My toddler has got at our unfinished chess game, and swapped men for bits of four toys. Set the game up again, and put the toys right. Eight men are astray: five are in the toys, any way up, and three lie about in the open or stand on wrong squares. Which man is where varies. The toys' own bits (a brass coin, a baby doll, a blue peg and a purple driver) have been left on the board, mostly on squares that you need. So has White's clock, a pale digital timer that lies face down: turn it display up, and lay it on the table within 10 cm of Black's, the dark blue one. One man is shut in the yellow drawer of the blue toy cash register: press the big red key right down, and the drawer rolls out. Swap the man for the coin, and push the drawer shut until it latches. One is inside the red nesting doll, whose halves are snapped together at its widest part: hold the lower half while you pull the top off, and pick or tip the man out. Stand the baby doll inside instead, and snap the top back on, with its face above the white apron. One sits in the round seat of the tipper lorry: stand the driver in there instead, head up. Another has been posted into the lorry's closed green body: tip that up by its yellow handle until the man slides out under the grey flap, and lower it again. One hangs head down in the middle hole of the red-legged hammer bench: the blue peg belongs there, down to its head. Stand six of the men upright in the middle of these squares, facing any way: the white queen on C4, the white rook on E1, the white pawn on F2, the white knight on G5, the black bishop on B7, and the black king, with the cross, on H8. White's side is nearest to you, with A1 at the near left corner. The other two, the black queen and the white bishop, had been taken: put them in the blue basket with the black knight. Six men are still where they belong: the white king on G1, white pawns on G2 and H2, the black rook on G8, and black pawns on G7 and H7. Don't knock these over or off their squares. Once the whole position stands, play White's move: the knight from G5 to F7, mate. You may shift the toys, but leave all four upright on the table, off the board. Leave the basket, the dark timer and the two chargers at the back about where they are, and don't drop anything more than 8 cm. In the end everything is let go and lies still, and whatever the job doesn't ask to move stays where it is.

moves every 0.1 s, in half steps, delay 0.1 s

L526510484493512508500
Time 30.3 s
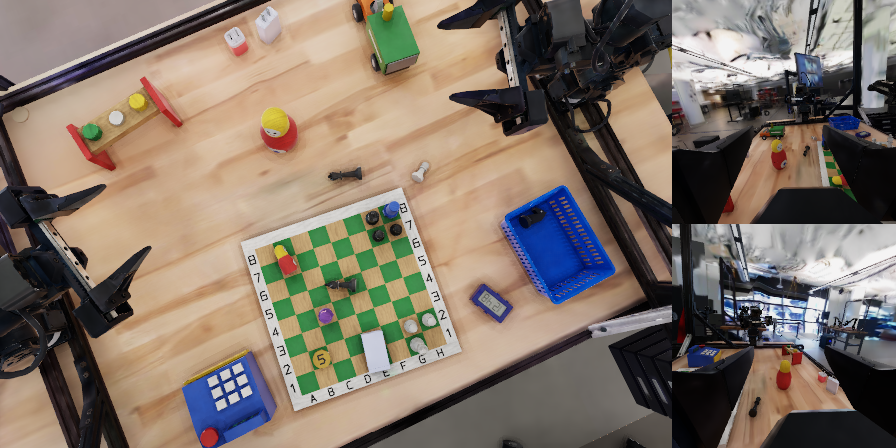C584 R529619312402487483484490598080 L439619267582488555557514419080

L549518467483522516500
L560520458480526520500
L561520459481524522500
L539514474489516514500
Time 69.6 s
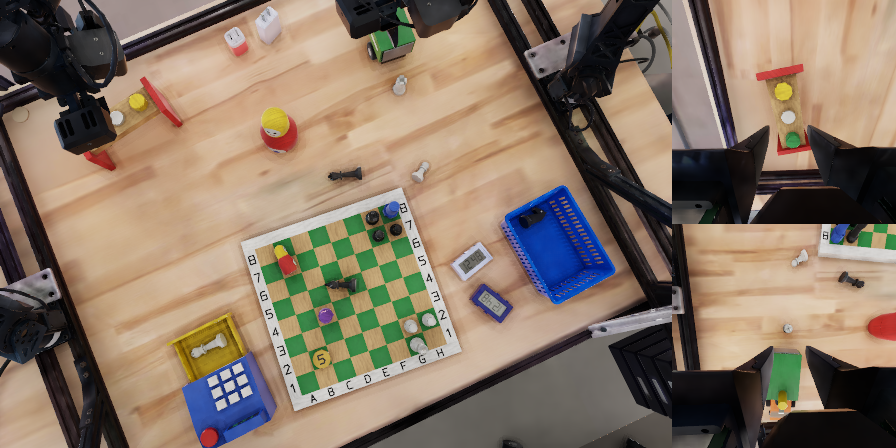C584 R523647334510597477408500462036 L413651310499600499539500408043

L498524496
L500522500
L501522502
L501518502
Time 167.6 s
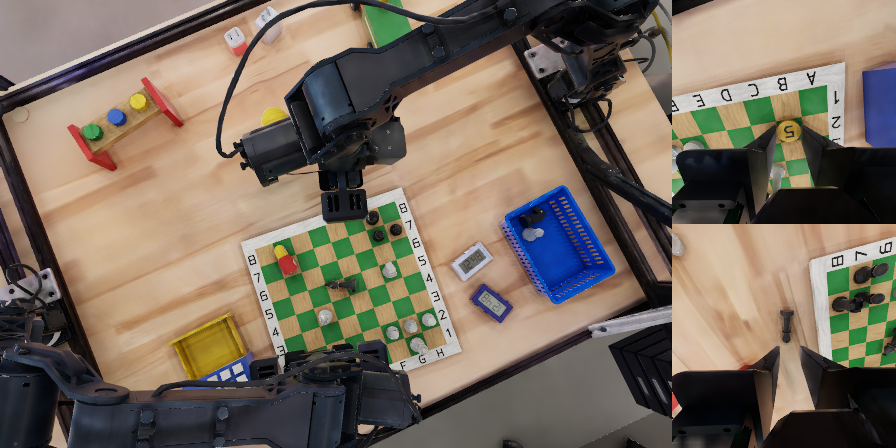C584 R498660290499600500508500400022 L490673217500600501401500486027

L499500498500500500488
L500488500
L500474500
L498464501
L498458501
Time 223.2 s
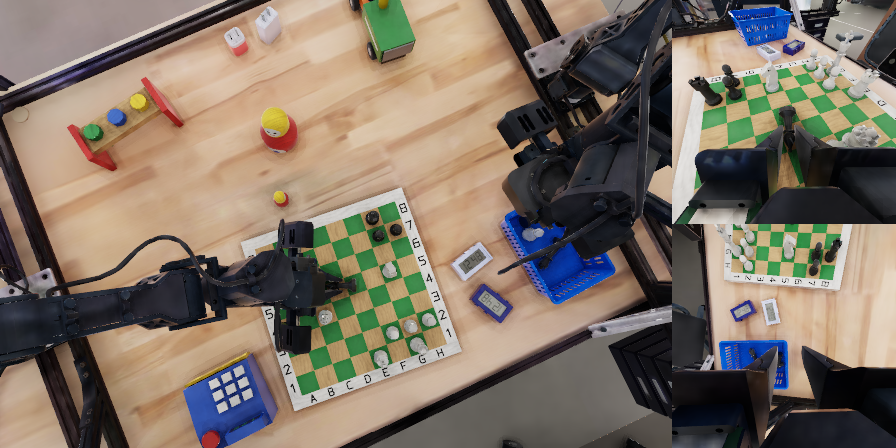C584 R559641274486597478457514589027 L499671246579561499498501400013

L502498499500500500494
L500500500500500500494
L498488501
L497476499
L498464501
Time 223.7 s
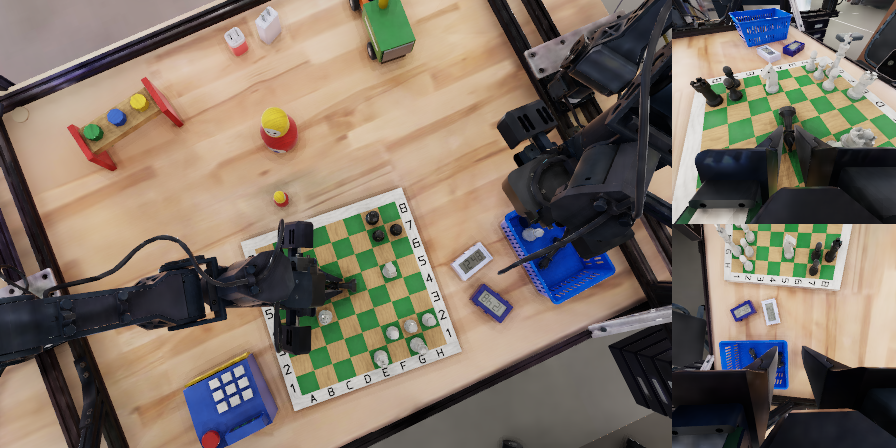C584 R559641274486597478457514589027 L498669245579561499498501400013

L500458500
L503472501
L501490502
hold
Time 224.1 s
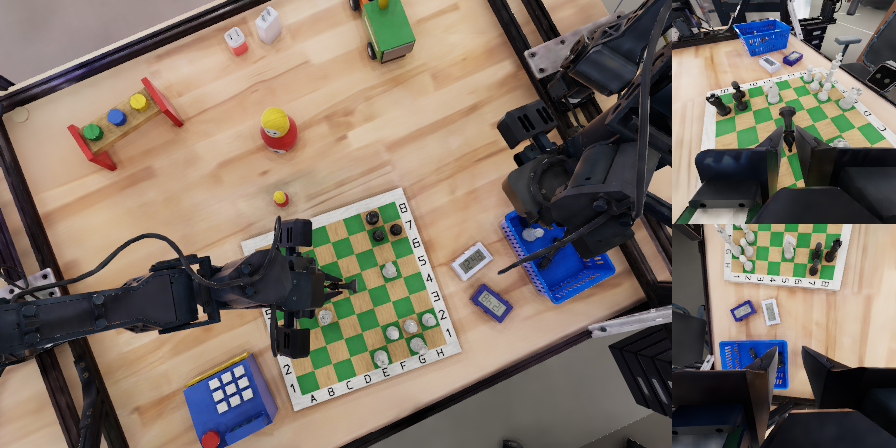C584 R559641274486597478457514589027 L499664246579561499498501400013

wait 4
L498488501511504506490
L498476501523506512490
L493474503531510515490
L486480504533512516490
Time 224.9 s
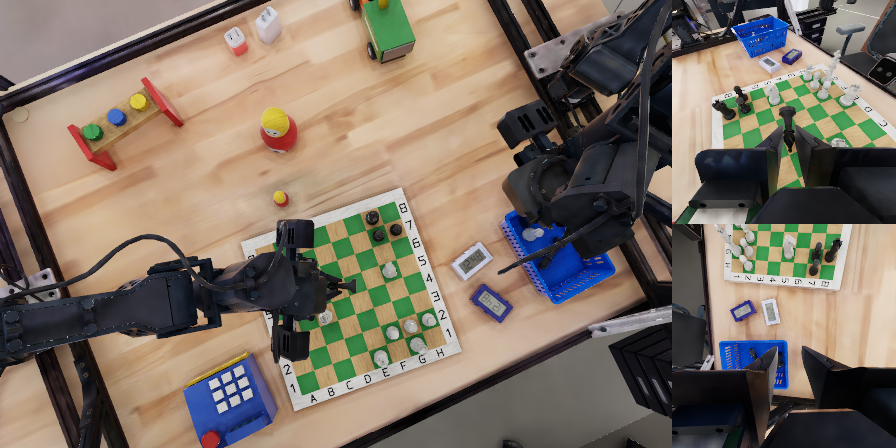C584 R559641274486597478457514589027 L498661246575566503494513401013

L484486507536512517490
L482488508537514518490
L480494509535514519490
L480494509535514519490
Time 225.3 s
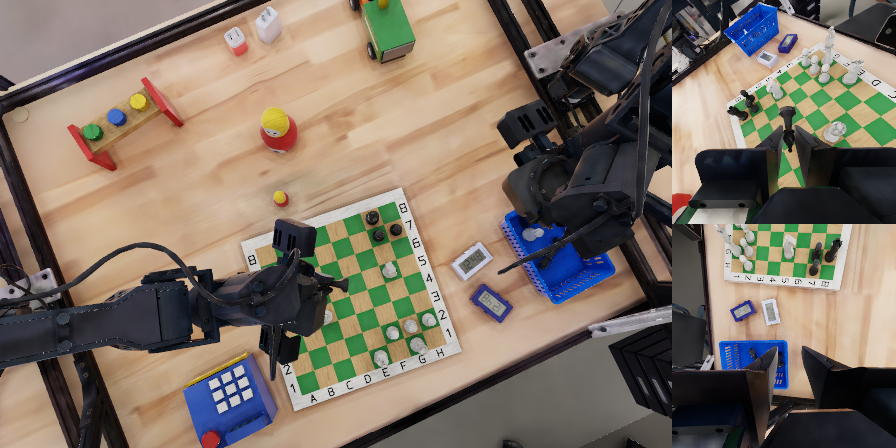C584 R559641274486597478457514589027 L494659247567573512480534408013

L482496508532516518490
L483496506533516520490
L483496506531518521490
L482496508531518521490
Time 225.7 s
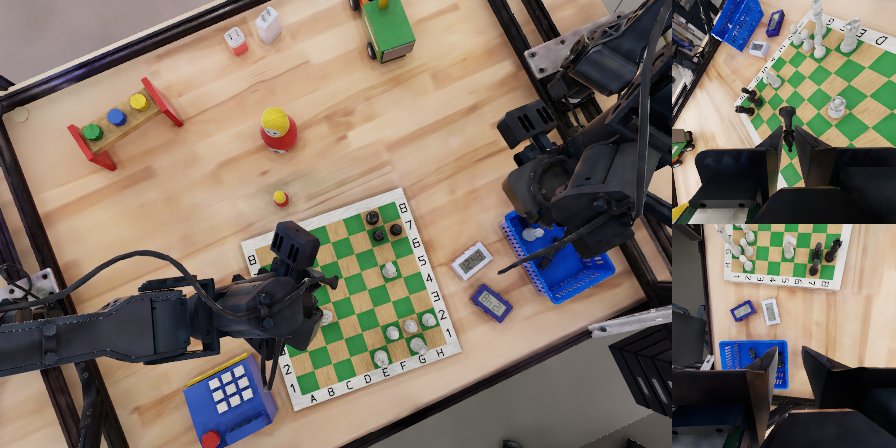C584 R559641274486597478457514589027 L490659249558578523464550421013

L482498508531518521490
L484498507531518521490
L485498507530518522490
L484500507528520523490
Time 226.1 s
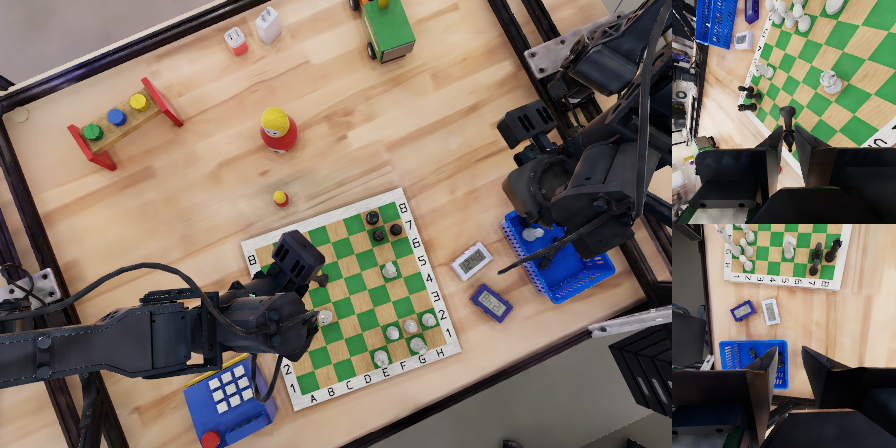C584 R559641274486597478457514589027 L486658250551580531446558438013

L485500505529520524490
L485500505529520524490
L487500506529520524490
L487500506526520523490
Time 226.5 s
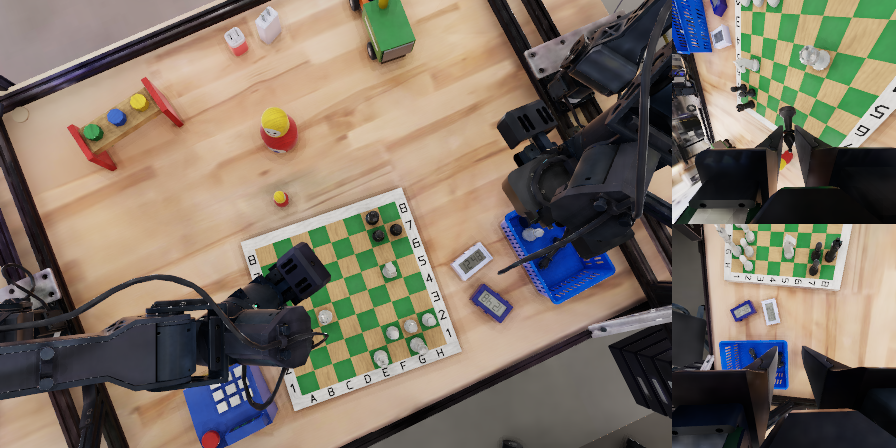C584 R559641274486597478457514589027 L483659252542581540429557458013

L487502506526520523490
L486502504527520525490
L489504505525522526490
L491504504525522526490
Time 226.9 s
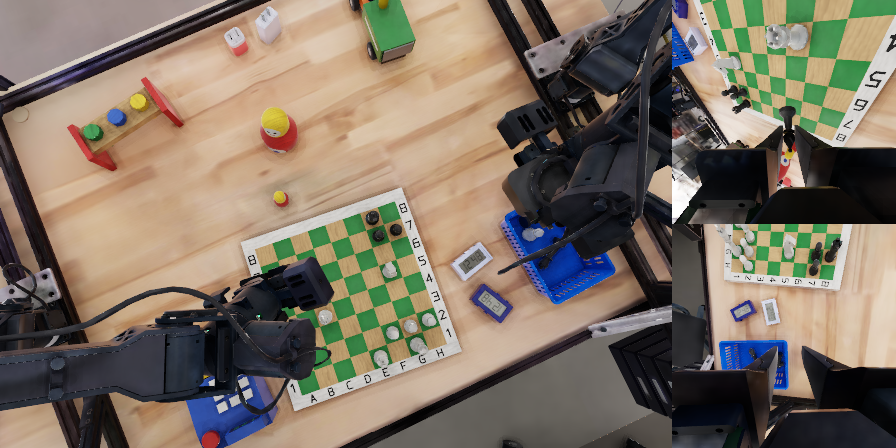C584 R559641274486597478457514589027 L480659253535580548415549480013

L491506504525522526490
L495504502524522524490
L495506502523520527490
L496506502525520526490
